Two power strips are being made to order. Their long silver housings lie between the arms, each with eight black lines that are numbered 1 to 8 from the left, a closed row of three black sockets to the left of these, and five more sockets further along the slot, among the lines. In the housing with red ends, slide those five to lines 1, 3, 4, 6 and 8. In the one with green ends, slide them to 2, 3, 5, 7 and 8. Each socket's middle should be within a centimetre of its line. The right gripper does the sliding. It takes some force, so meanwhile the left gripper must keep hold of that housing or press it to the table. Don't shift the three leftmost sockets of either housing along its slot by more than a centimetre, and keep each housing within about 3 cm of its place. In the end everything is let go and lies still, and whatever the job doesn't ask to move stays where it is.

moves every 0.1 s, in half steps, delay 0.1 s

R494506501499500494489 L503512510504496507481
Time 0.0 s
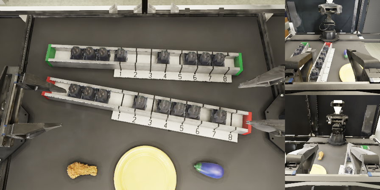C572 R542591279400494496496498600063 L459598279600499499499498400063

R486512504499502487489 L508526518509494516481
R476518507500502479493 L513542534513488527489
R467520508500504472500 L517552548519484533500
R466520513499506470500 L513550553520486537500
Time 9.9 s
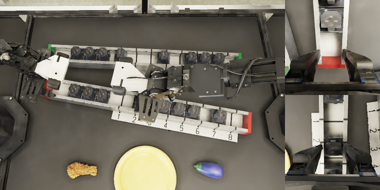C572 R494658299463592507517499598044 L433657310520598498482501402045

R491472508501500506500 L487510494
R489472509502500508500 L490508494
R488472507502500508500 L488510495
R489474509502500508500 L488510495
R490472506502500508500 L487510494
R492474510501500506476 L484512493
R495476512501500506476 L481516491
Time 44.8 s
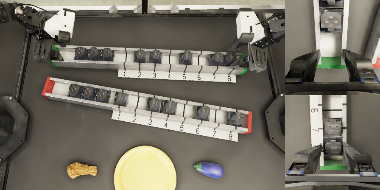C572 R567658334459591505506497600045 L435656341522598502496503400044

R499506487 L481524483494500506500
R501508486 L482522485494500506500
R501506486 L483524482494502506500
R499508487 L484522484494500506500
R499506487 L483522482494502506500
R501506486 L483524482494502506500
R501508486 L484522484494500506500
R502506487 L484522484494500506500
R500506488 L484522484494502506500
R500506488 L483524482494502506500
R500506488 L484522484494502506500
R501508486 L482522485494500506500
R500506488 L483524482494502506500
R500506488 L483524482494502506500
R499508487 L484524484494502506500
R501508486 L484522484494500506500
R500506488 L483522482494500506500
R501508486 L483522482494502506500
R501508486 L481524483492502507500
R502506487 L483524482494502506500
R499504491 L484524484494502506500
R499504491 L482524481492502507500
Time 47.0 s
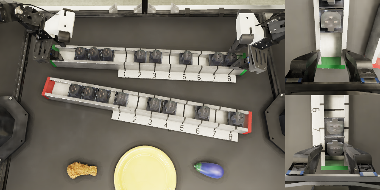C572 R567659334459591504506498600045 L435656341522598502496503400044

R500502493 L482522485494500506500
R500502493 L484524484494502506500
R501502497 L483524482494502506500
R500504493 L483524482494502506500
R503498505500498500476 L483524482494502506500
R508494514500498500476 L484522484494500506500
R515498510497498499486 L483524482494500506500
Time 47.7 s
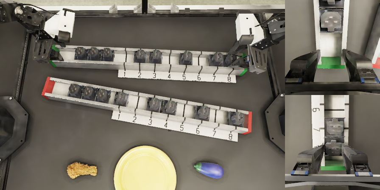C572 R567659333459591504505498600033 L435656341522598502496503400044

R520498507500500500490 L481524483494500506500
R522498506500502500490 L484522484494500506500
R524500505500502500490 L482524481492500507500
R526500501 L483522482494502506500
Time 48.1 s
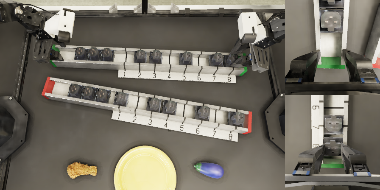C572 R569659334459591502503499600031 L435656341522598502496503400044

R524502502 L483524482494502506500
R515502498502502499521 L483522482494502506500
R508502498502502499521 L483522482494500506500
R504500500502502499515 L484522484494502506500
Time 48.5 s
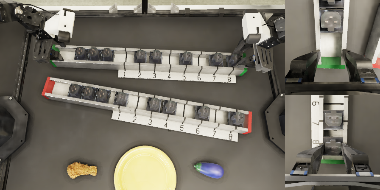C572 R571659334458591503503498600043 L435656341522598502496503400044

R503500498 L481524483494502506500
R505502497 L482522485495502508500
R503500498 L480524482494500506500
R503502498 L483524482494500506500
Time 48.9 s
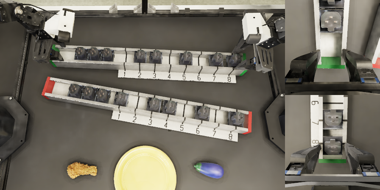C572 R571659334459591504504498600051 L435656341522597502496503400044

R503500498 L483524482494502506500
L481524483494500506500
R504502495 L483522482494502506500
R503500498 L484522484494502506500
R502500496 L483524482494502506500
L484524481494502506500
R502502496 L483522482494500506500
R503502498 L481522483494500506500
R502502496 L484524481494502506500
R502502496 L483524482492502507500
R503500498 L483522482495502508500
R504502495 L483522482494500506500
R502502496 L483524482494500506500
R503502498 L483524482495502508500
R502500496 L483522482494502506500
R503500498 L481524483495502508500
R502502496 L484522484494502506500
L483524482494502506500
L483524482494502506500
R503500498 L483524482494502506500
R503484498498502501512 L485504486495502508519
R503468498498500501512 L488484488495500508519
R502442499500500500507 L493452492492500507512
R501420506 L507418500
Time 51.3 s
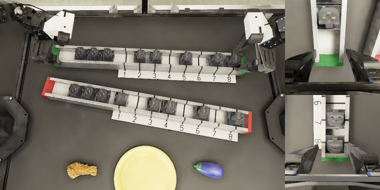C572 R572656333459591502504499600062 L433656339519598499496500400062

R505408509 L512390509
R510408506 L510384506
R517414509 L508390502
R521420508 L507398500
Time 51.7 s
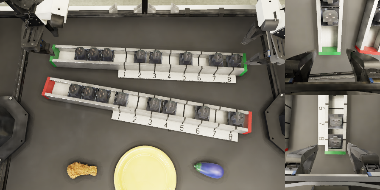C572 R573642332459591502503499600062 L434641340517598497496497400062

R515450510 L506432499
R508474509 L504460500505502497500
R502488508 L505480497
R499488510 L506484499
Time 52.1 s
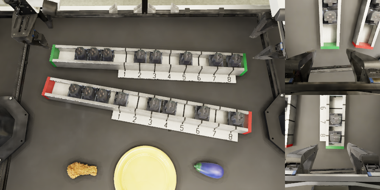C572 R575635332459591502503499600062 L434632340517598497496498400062

R501492509 L504484500
R501492509 L506484499
R499492510 L506484499
R501492509 L506486499
R501492509 L503486498
R501492509 L504486500
R502492511 L506484499
R501492509 L505484497
R501492509 L504484500
R501492509 L504484500
R501492509 L504486500
R499492510 L506484499
R501492509 L503486498
R502492511 L504486500
R501492509 L504484500
R501492509 L503486498
R500490512 L506486499
R501492509 L503486498
R501492509 L504484500
R501492509 L506486499
R501492509 L504486500
R500492507 L506486499
R500494507 L504484500
R501496509 L503486498
R500496507 L504486500
R500496504 L503488498
R501496506 L504484500
R501496506 L503490498
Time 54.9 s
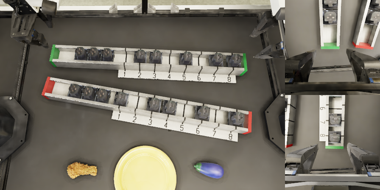C572 R575634332459591503503498600062 L434631340518598498496498400062

R501496506 L504490500
R501498506 L505490497
R501496506 L503492498
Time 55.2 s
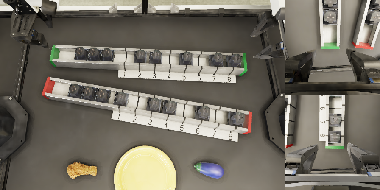C572 R575634332459591503503498600062 L434631340518598498496498400062

done
